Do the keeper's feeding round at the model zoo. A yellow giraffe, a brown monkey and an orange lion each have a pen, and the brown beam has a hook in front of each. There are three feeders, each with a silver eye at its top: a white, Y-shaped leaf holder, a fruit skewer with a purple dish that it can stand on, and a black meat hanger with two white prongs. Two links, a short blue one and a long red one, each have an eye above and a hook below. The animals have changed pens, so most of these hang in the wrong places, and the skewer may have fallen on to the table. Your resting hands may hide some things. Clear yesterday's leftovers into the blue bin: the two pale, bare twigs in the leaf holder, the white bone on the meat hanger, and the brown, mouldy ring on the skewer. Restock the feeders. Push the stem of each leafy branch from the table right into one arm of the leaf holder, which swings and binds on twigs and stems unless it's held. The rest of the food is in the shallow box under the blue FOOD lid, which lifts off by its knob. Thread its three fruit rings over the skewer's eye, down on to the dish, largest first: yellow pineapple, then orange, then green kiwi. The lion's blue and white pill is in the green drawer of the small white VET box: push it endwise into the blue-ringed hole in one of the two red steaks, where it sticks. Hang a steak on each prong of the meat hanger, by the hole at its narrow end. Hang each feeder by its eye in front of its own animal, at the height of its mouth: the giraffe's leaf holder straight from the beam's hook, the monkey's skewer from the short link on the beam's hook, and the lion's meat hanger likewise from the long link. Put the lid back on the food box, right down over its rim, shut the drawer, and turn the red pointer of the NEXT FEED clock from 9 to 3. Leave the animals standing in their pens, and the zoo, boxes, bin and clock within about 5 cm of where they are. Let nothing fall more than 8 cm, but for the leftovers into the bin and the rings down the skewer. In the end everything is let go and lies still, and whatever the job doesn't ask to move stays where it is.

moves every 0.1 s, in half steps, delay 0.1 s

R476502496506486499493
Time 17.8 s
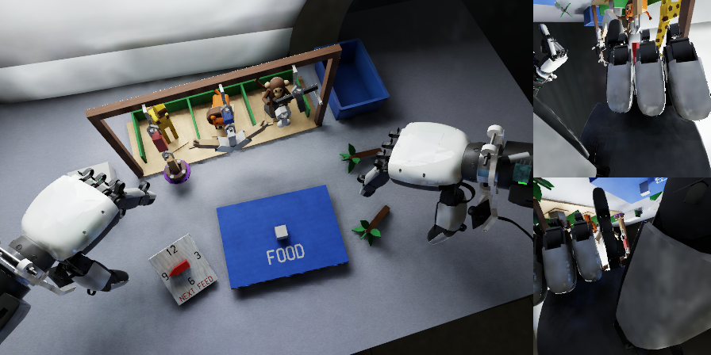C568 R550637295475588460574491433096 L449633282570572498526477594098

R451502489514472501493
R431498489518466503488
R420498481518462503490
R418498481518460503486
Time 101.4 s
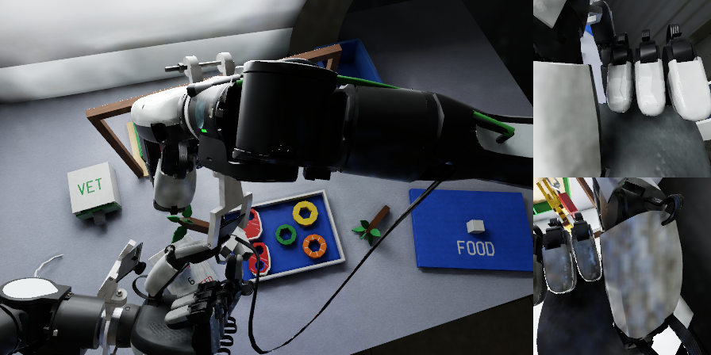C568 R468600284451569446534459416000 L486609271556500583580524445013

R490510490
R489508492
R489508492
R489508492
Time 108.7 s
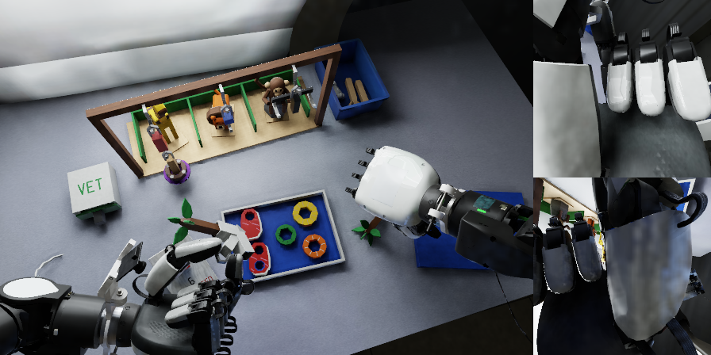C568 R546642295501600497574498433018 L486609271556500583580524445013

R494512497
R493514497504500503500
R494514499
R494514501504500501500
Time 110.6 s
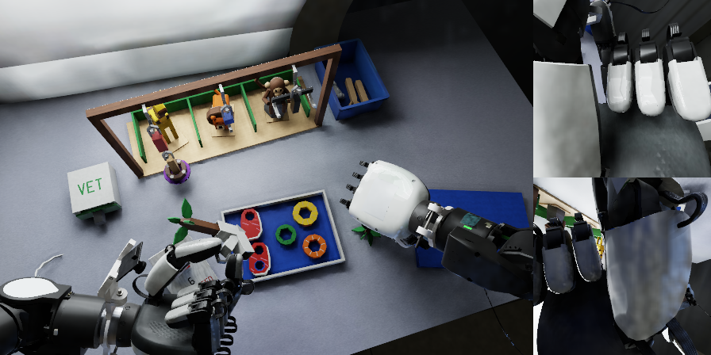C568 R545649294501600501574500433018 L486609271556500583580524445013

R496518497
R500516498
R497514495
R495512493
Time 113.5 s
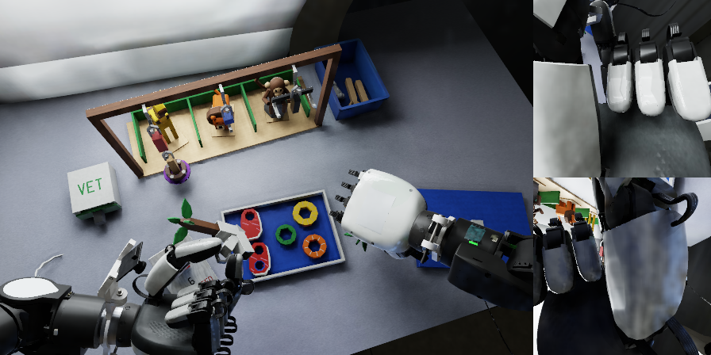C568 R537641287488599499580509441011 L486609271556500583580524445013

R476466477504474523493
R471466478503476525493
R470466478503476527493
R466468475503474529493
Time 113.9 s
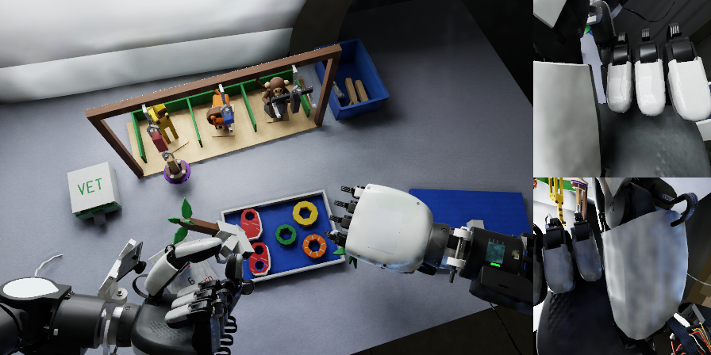C568 R529634279468595494587526458011 L486609271556500583580524445013

R466470473503474529493
R464470473501474529493
R460468472501472529493
R458466474503474529493
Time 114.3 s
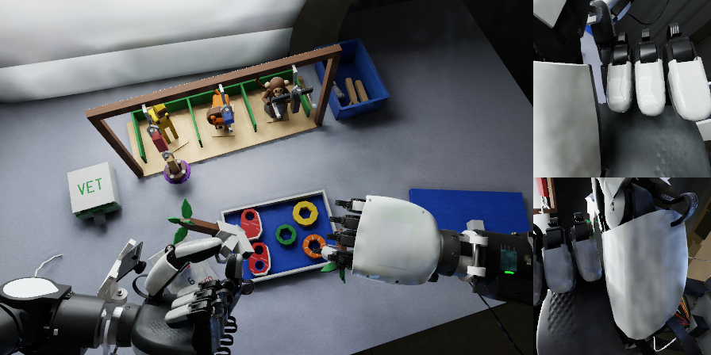C568 R522627273452587486587544475011 L486609271556500583580524445013

R458466474502474531493
R458466472500474531493
R456468472500472531493
R456468472502472531493
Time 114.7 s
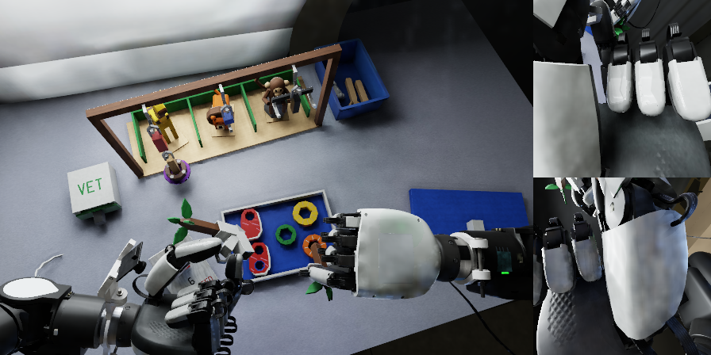C568 R515621267441577478580558489011 L486609271556500583580524445013

R455468471502474531493
R455466469500474531493
R460472474499474528493
R464480483500478524493
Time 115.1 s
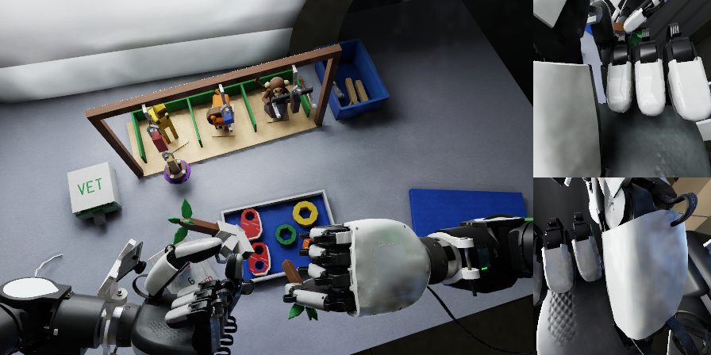C568 R507614260431563464566575505011 L486609271556500583580524445013

R471488491501486518493
R476496500502494511493
R481504505
R484506507
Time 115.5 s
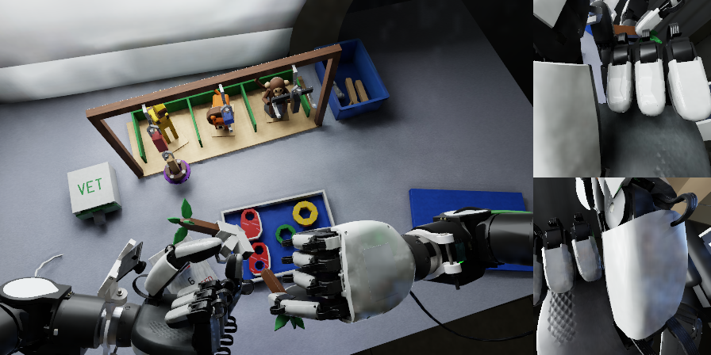C568 R503613259429557460559580509011 L486609271556500583580524445013

R484508509
R484508509
R484508507
R489506506
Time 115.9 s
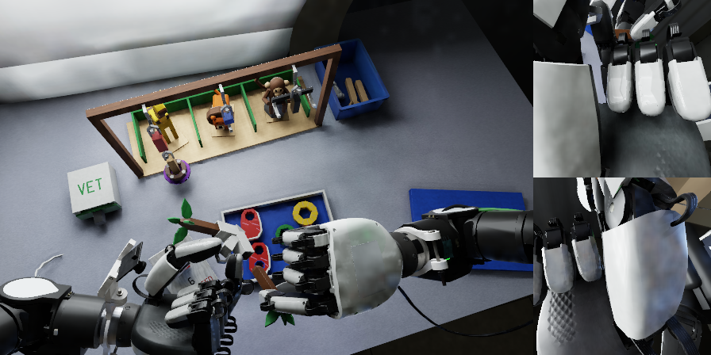C568 R500614260428557460559580509011 L486609271556500583580524445013

R493502505
R497500506
R499500504
R499502504
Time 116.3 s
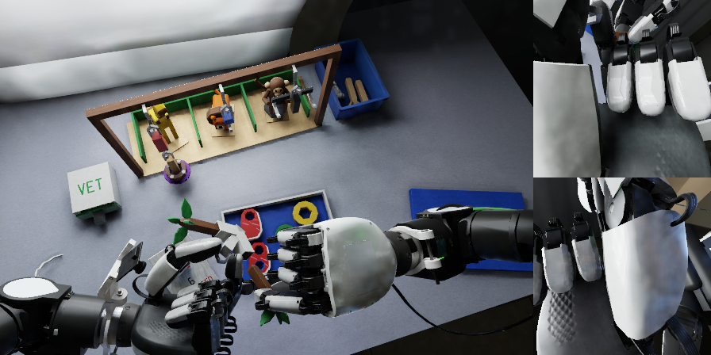C568 R499615260428557460559580509011 L486609271556500583580524445013

R499502504
R499502504
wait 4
R499500506509496496493
R496500511520494492493
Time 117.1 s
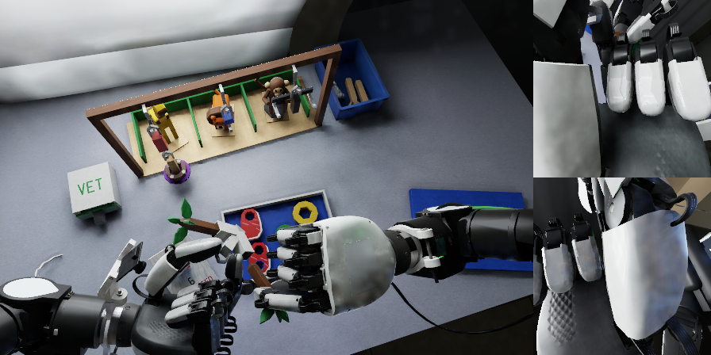C568 R499615260430559460560579511011 L486609271556500583580524445013

R495498513520498493493
R495498513509502498493
R496500509
R495502507
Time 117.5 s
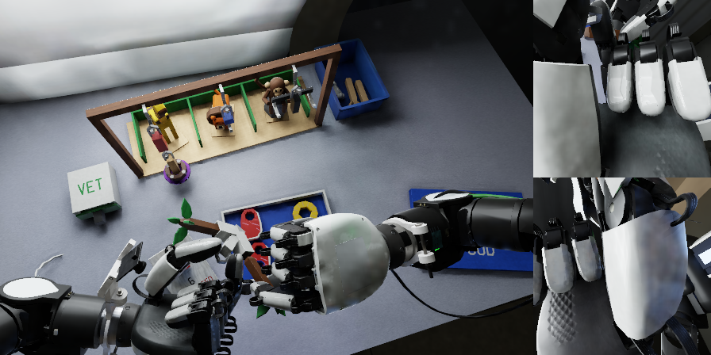C568 R498615262432564465562576518011 L486609271556500583580524445013

R495502507
R494504509
R494504509
R494504509
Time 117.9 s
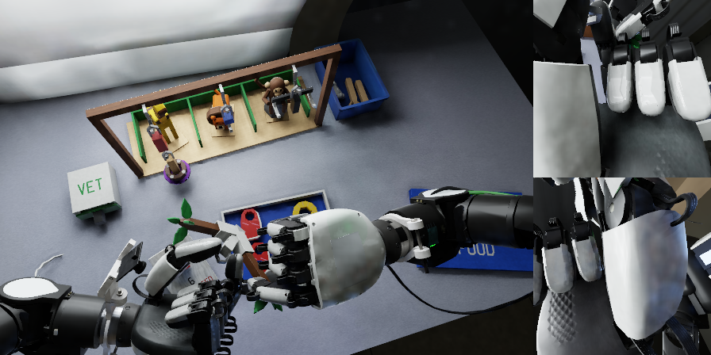C568 R497616264432564464562576518011 L486609271556500583580524445013

R494502509
R497500507
R497500506
hold
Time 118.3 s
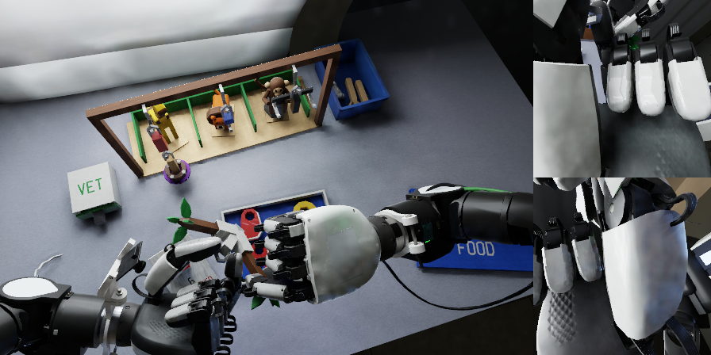C568 R496616265432564464562576518010 L486609272556500583580524446013

hold
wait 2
R499500508
R497502514
R495502513500500502494
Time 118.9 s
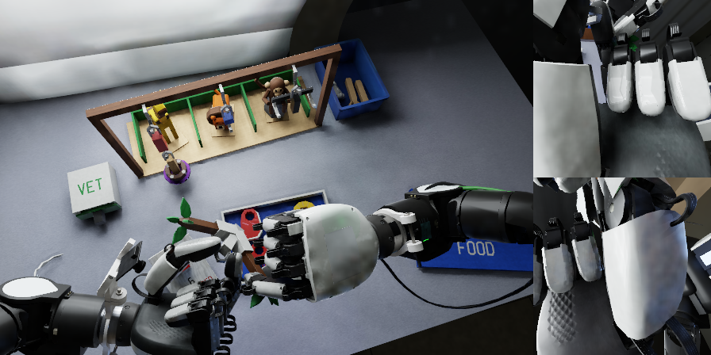C568 R496617266432564464562576518010 L486609272556500583580524446013

R496502511
R494504511
R493504513
R493504513
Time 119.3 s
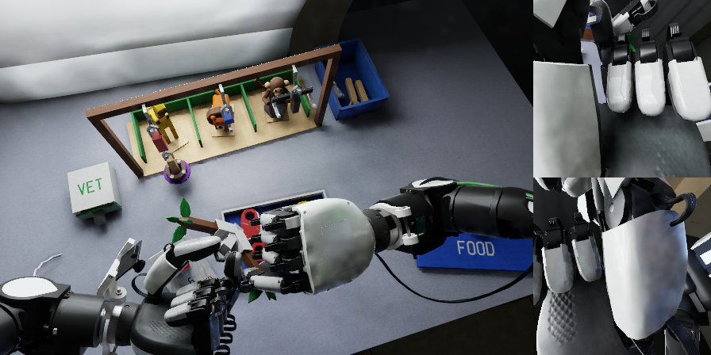C568 R495617267432563463561577519010 L485609272555501583581525446013

R496502511
R496502509 L503498496
R498502510 L503498496
R500500500500500500494 L503498496
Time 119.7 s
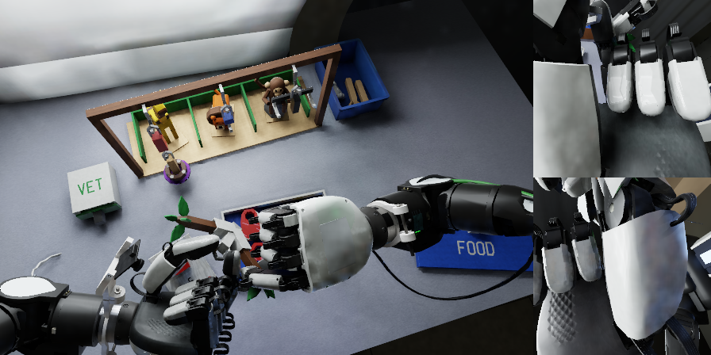C568 R495617267432563462561577519010 L485609272555501583581525446013

L503498496
L503498496
hold
R499500504
R504502503
R508504501
R508502500500502500514
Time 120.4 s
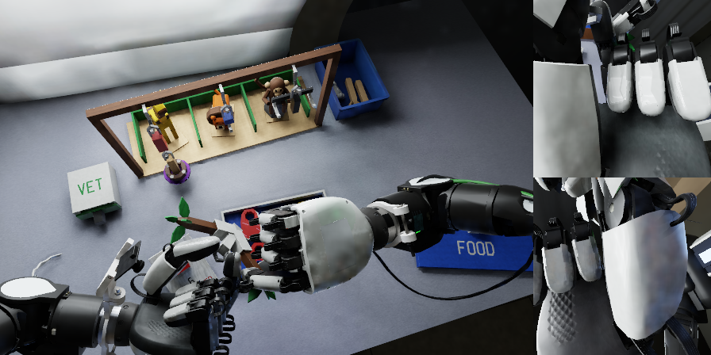C568 R495617267432562462560578519010 L485609272556501583580524446013

R506502501500502498509
R504502501500500498505
R502504500
R502502500 L497502504
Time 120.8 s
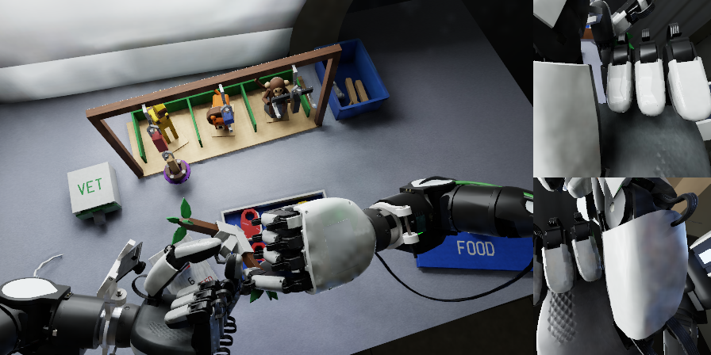C568 R496617267432563462561577519011 L486609271556501583580524445013

hold
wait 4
R520484514
R537466529
R549460519500506502496
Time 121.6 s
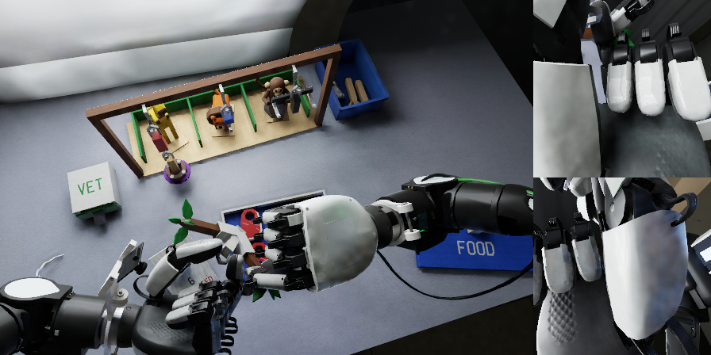C568 R498616267433563460561577519011 L487608271556499583581522445013

R554460504498512502500 L494504499
R554470471492514500490 L491512496499500508492
R552478453490516500491 L483518503500498512492
R540486461490510498493 L475520512502494513492
